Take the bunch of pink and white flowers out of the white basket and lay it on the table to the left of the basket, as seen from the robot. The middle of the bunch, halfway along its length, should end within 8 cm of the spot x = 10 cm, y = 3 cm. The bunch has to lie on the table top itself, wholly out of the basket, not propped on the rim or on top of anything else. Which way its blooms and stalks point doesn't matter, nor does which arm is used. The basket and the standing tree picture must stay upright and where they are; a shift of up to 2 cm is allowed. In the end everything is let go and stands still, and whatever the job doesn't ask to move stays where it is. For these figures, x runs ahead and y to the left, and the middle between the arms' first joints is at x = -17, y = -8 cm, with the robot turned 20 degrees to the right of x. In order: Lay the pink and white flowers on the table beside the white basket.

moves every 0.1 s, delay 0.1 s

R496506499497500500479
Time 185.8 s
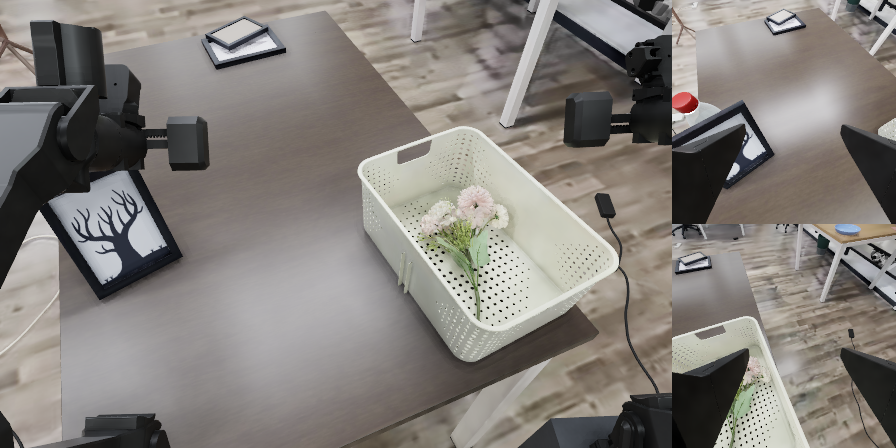C550 R588596376496560580600499506086 L437601368499566575600499502087

R492511497494500501479
R484522494488501502493
R478530492484502502508
R471542489479502502500
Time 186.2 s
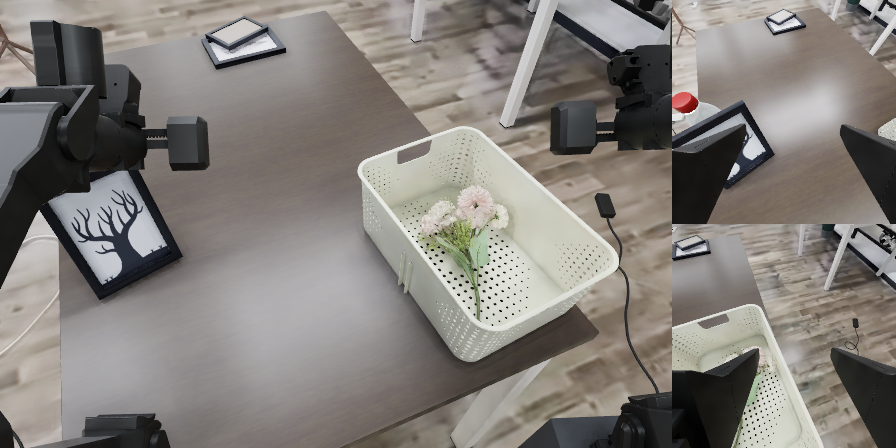C550 R584602374495569572600500506067 L437601368499566575600499502086

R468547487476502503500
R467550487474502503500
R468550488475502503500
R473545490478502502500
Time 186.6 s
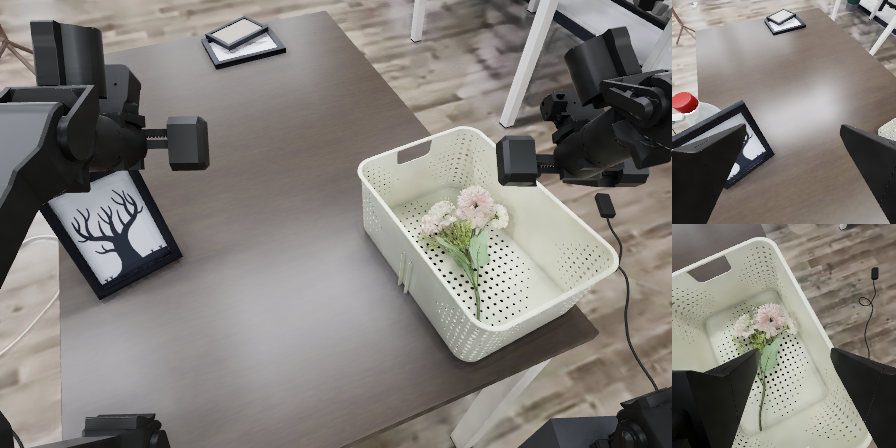C550 R571621369495589545600505503066 L437601368499566575600499502086

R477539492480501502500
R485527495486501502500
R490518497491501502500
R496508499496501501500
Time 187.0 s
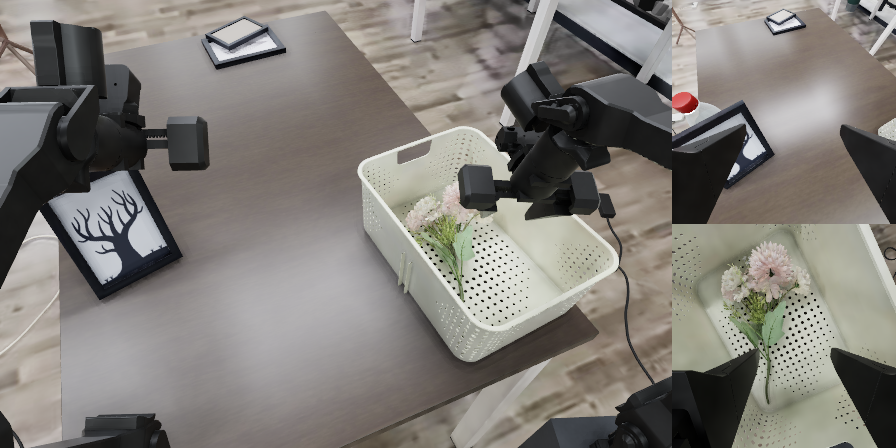C550 R563635366493597522600508500066 L437601368499566575600499502086

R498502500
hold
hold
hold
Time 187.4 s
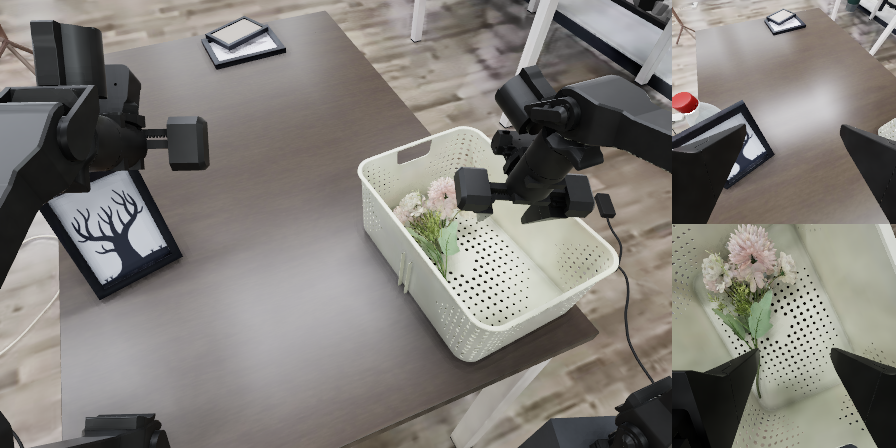C550 R562637365493598520600508499066 L437601368499566575600499502086

hold
R495504503499500501500
R489510505496500502500
R477521510492500505500
R467530514488501507500
R465538516487501507500
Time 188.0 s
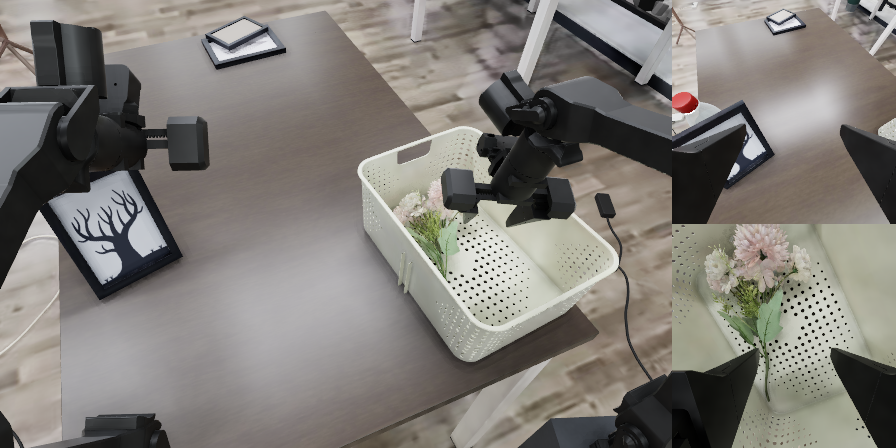C550 R556643368489599512599512498066 L437601368499566575600499502086

R467543516488501506500
R478540511491501503500
R487535508495501501500
R493526504497501500500
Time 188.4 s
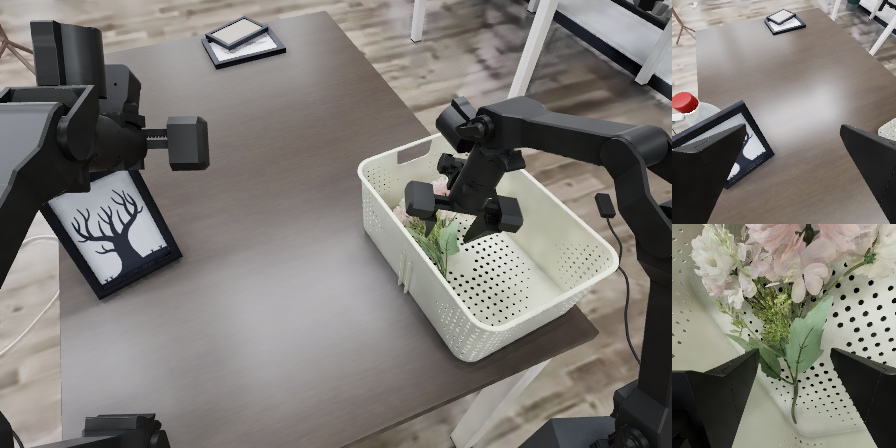C550 R545659373482598497598517494066 L437601368499566575600499502086

R497522502
R499516501499500499500
R499513501
R500507500
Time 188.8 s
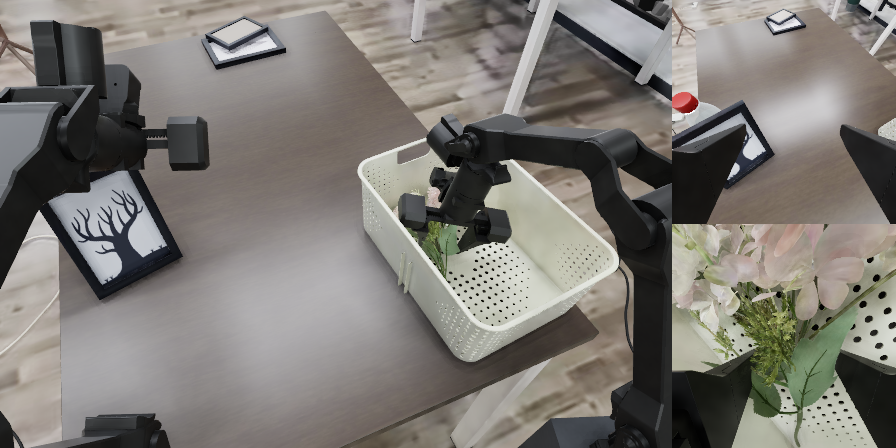C550 R544667374483598496598517493066 L437601368499566575600499502086

R500503499
R500503498
R500502498
R500502498
R501503498
R500503499
R500503498
R500503498501501499483
R500503498504501499483
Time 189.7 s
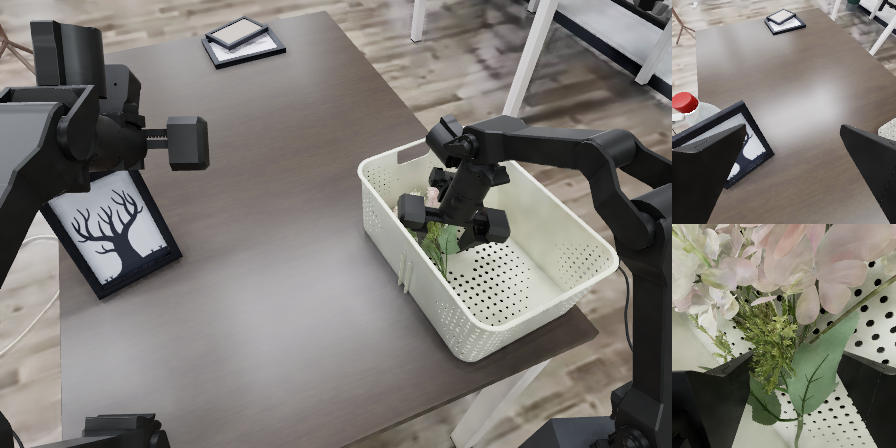C550 R544667374483599497598517493060 L437601368499566575600499502086

R500503499503501500460
R501502499500500500460
R501501499499500500463
R500501499500500500484
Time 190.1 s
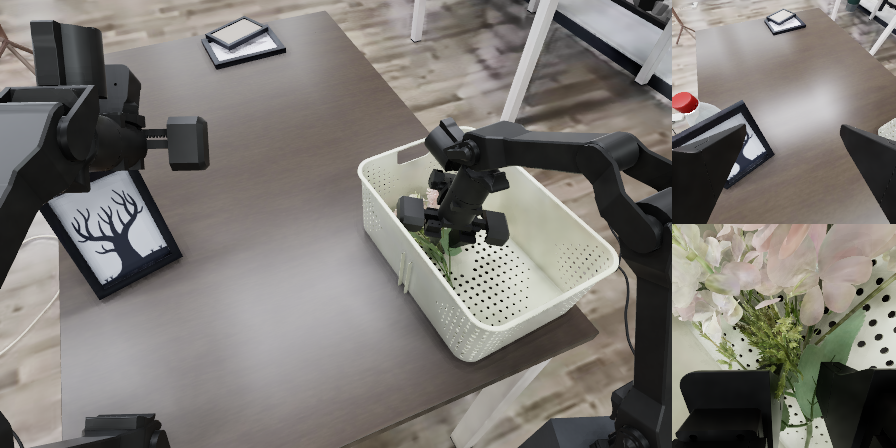C550 R543668374483599501598517493014 L437601368499566575600499502086

R501502499500500500487
R500501499499500500487
R500501499499500500487
R501493500
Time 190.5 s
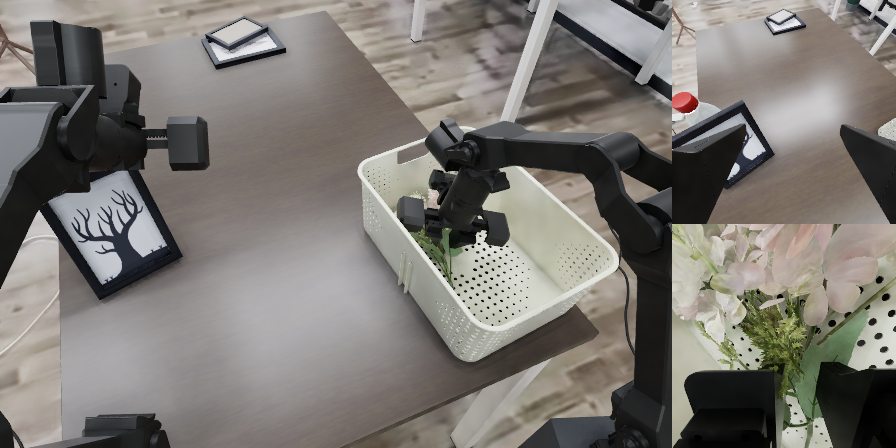C550 R544668374483599500598517493013 L437601368499566575600499502086

R501487499499499501490
R502477499498498502490
R503468499498498502490
R504453499498497504490
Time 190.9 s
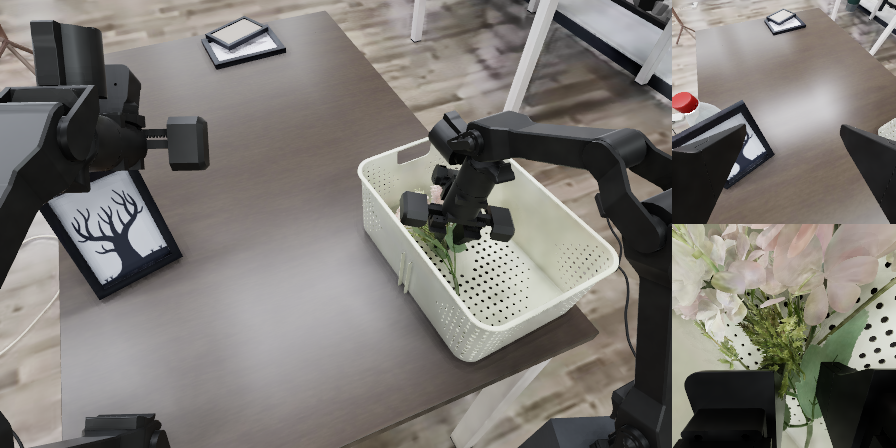C550 R545662373482598496598517493013 L437601368499566575600499502086

R505444497497496505490
R503439494498496506490
R500440489499497505490
R490451487501499504490
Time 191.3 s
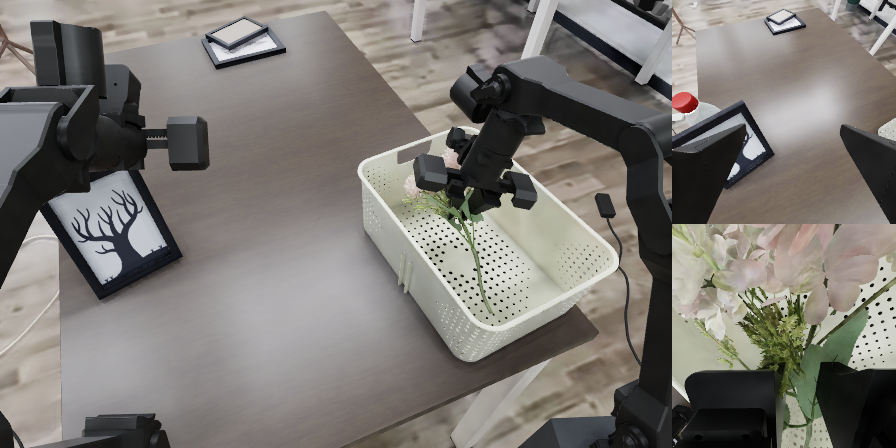C550 R546641372477597492597523497013 L437601368499566575600499502086

R484461486502500503490
R481476487503501501490
R483485490503502500490
R490493495
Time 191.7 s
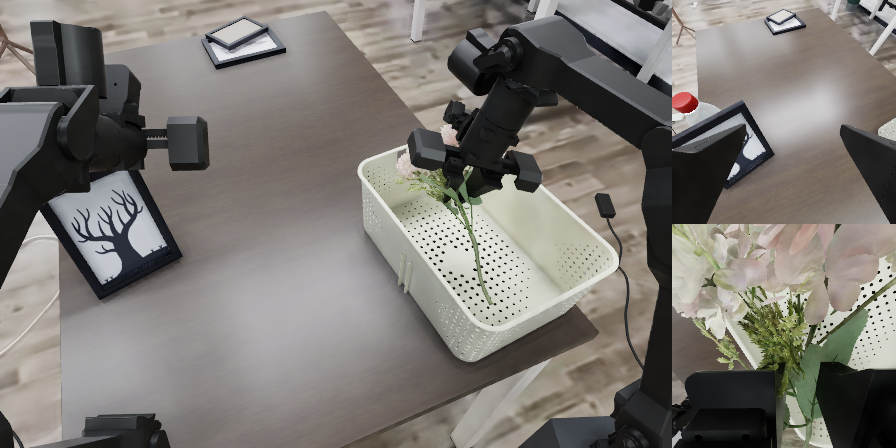C550 R540628366474596493596526498013 L437601368499566575600499502086

R497496499
R500497501
R500498501
hold
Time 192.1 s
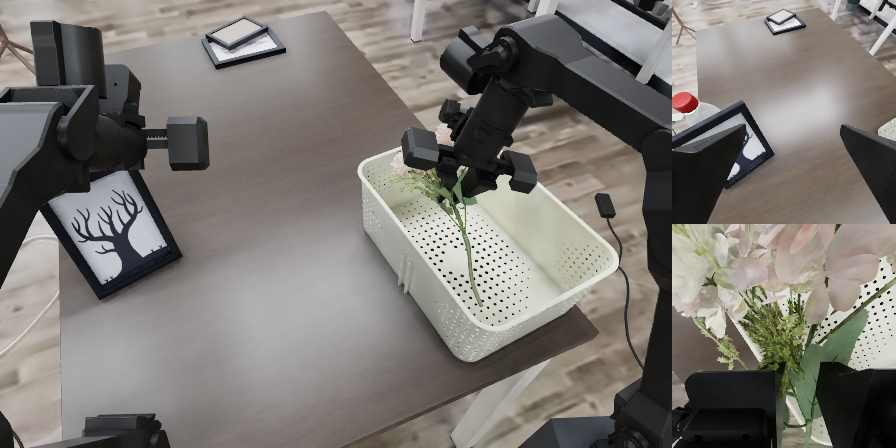C550 R538627366474596495597526496013 L437601368499566575600499502086

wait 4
R493497496
R486495493502501499490
R470494486504503498490
R457494481505506497490
R445497476505507496490
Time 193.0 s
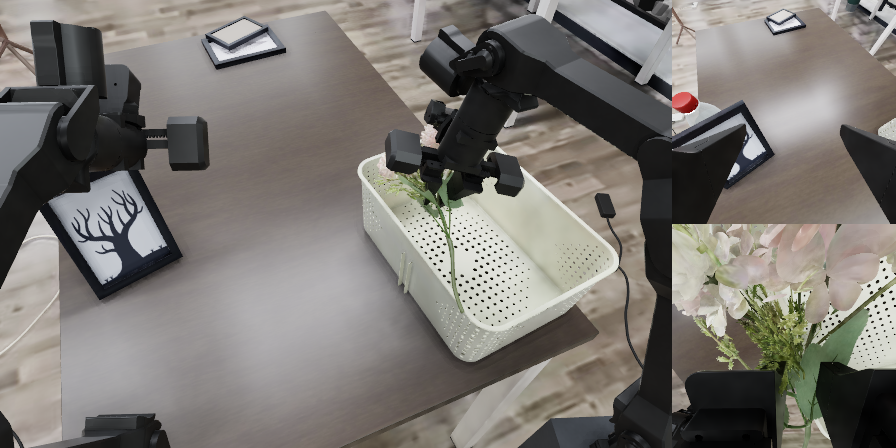C550 R530625362476597499597524495013 L437601368499566575600499502086

R440501474505508495490
R440510473504508495490
R441516474504509496490
R446527474503508499490
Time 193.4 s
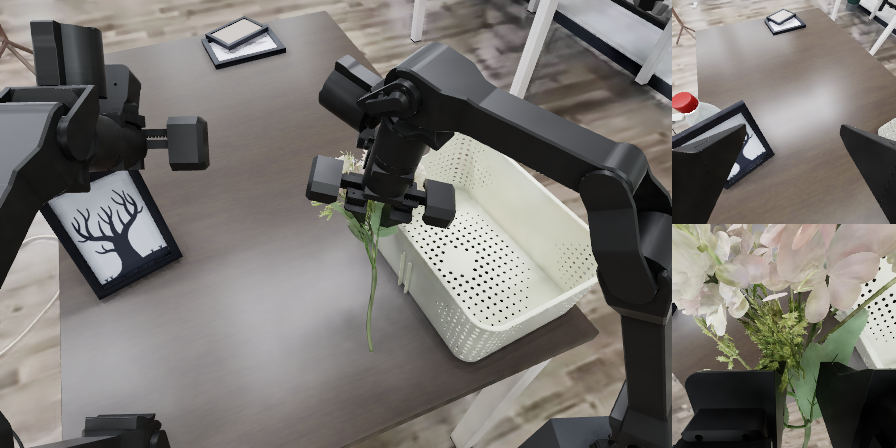C550 R506627351483598508598518487012 L437601368499566575600499502086

R448535474502507501490
R455545476499506503490
R459550477498505505490
R463550485497503504490
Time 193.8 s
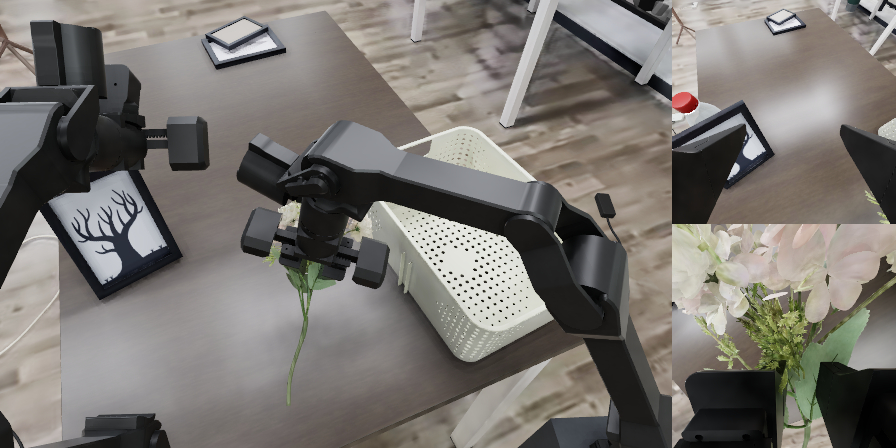C550 R487642341483598511596519479012 L437601368499566575600499502086

R464547491495502502490
R473539498494501499490
R480533502495500498490
R488526503497500498490
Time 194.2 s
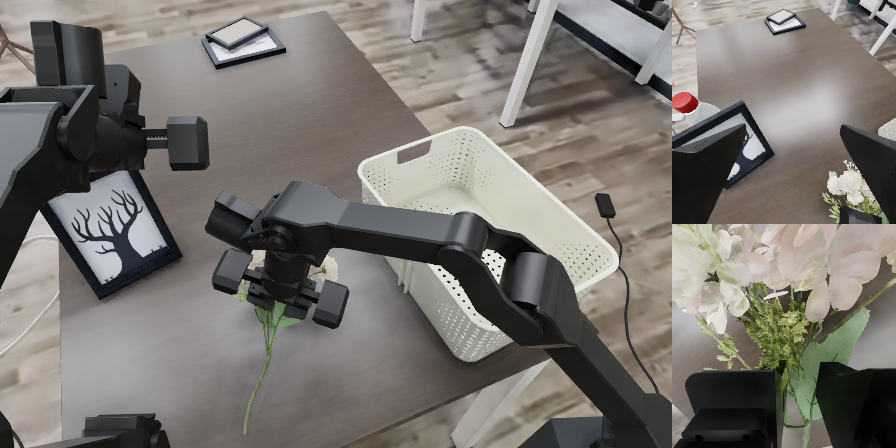C550 R474660337481598506595519475012 L437601368499566575600499502086

R494522501498500498490
R499516500
R499512500499500500490
R500507500
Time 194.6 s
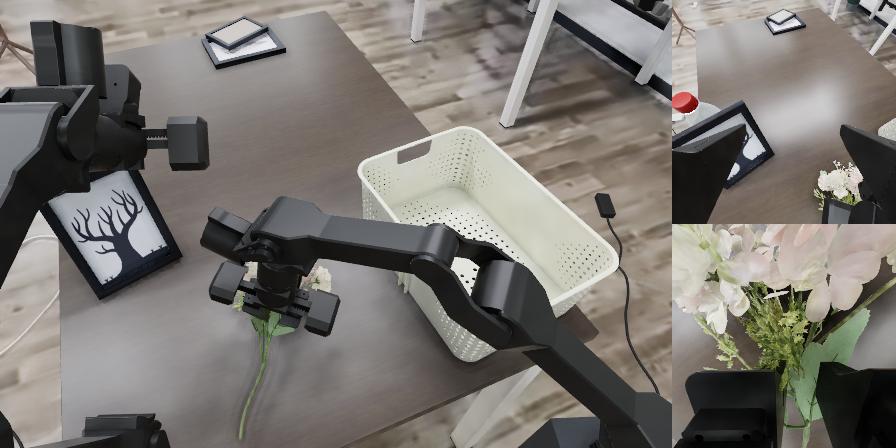C550 R472668338484599503595517474012 L437601368499566575600499502086

R500503500
hold
hold
R501501500500500499540
R501501500500500499540
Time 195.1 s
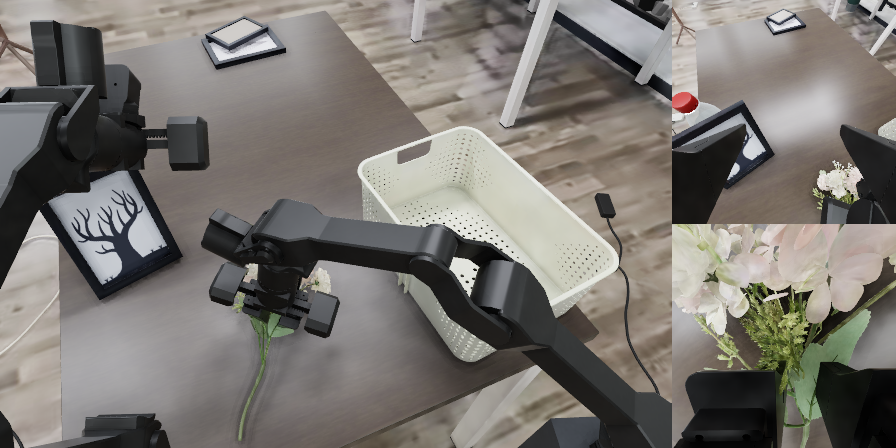C550 R472669338483599503595517474015 L437601368499566575600499502086

R501501500499500499540
R500500500500500500526
R500500500500500500507
R500500499500500500505
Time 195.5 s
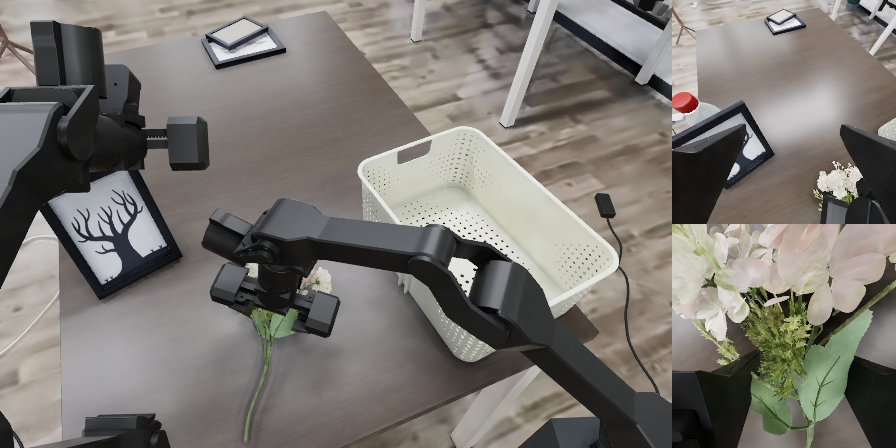C550 R473669338484599503595516474063 L437601368499566575600499502086

hold
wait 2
R501493498500500501500
R502486496501500502500
R506469495503500505500
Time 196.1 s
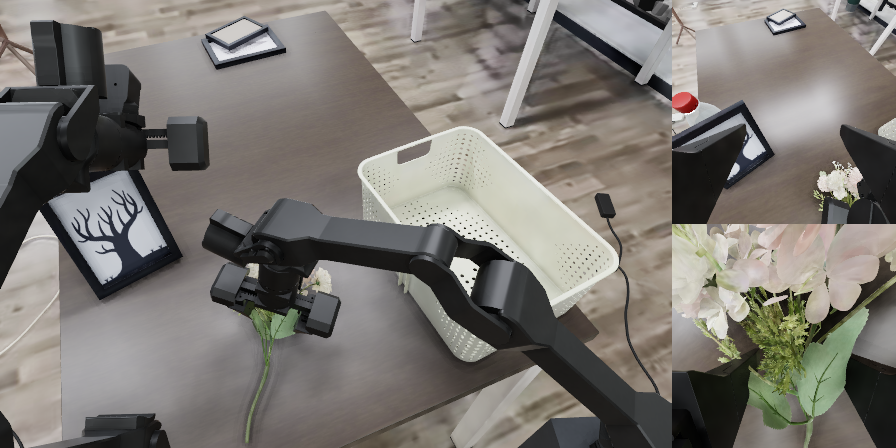C550 R473668338484599503595516474065 L437601368499566575600499502086

R509456493504501508500
R513451496504501508500
R516452499503501507500
R513464501503501505500
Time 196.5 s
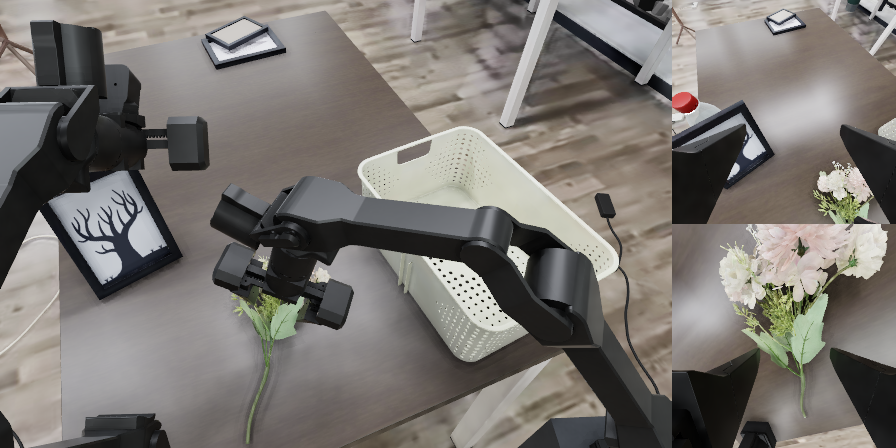C550 R476651335474596507593527475065 L437601368499566575600499502086

R509476501502501504500
R504490500
R502497501
hold
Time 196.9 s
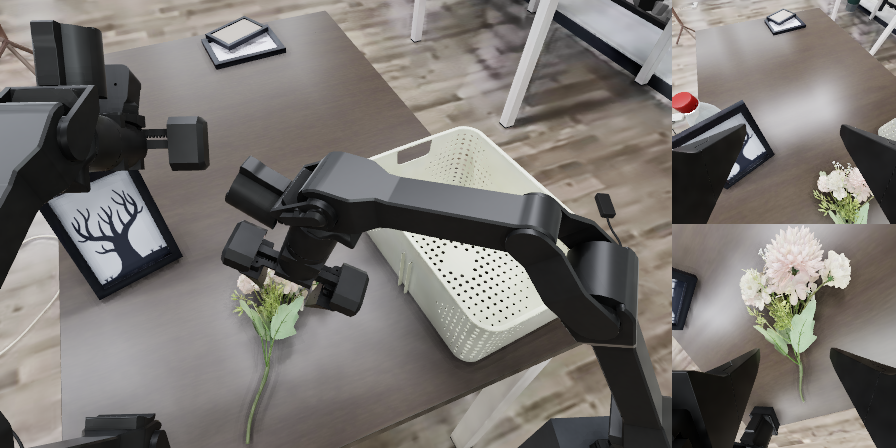C550 R480643336470595510592531474065 L437601368499566575600499502086

hold
hold
hold
hold
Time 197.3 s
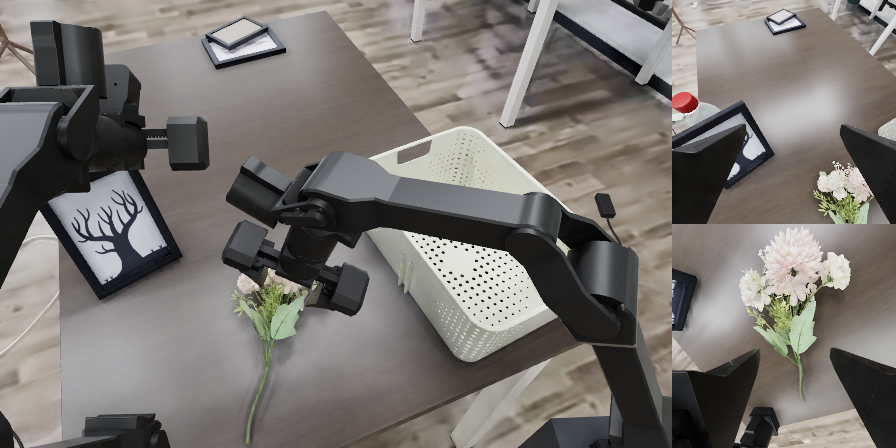C550 R480643336470595510592531474065 L437601368499566575600499502086

hold
hold
hold
hold
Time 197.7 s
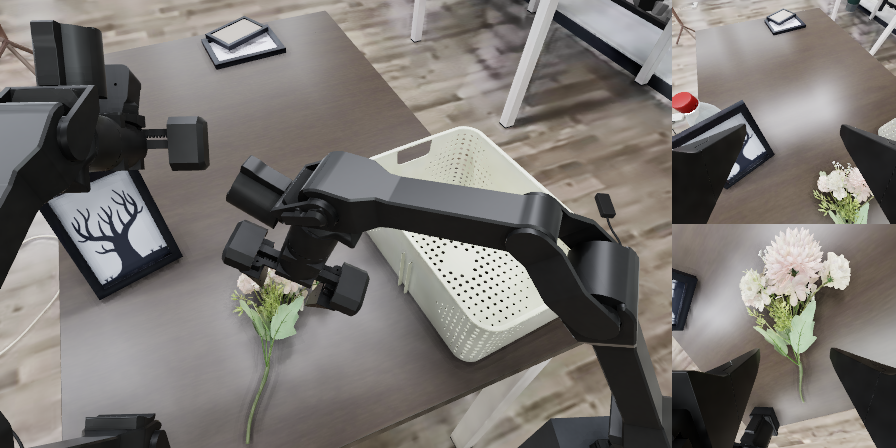C550 R480643336470595510591531474065 L437601368499566575600499502086

hold
hold
hold
hold
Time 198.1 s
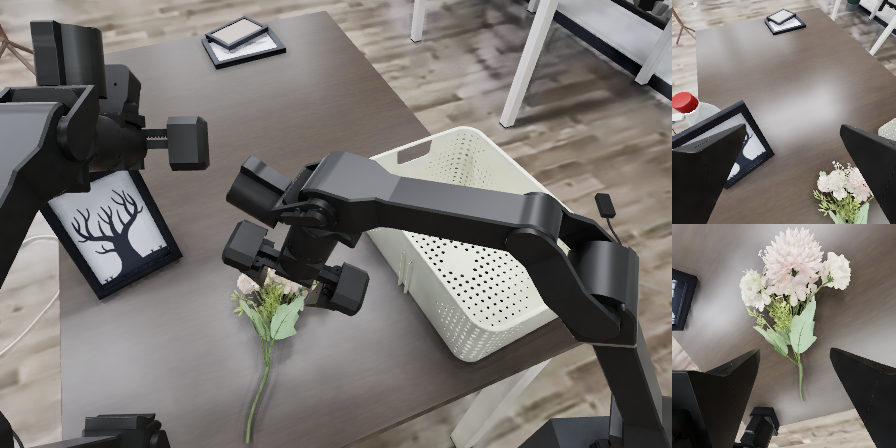C550 R480643336470595510591531474065 L437601368499566575600499502086

done
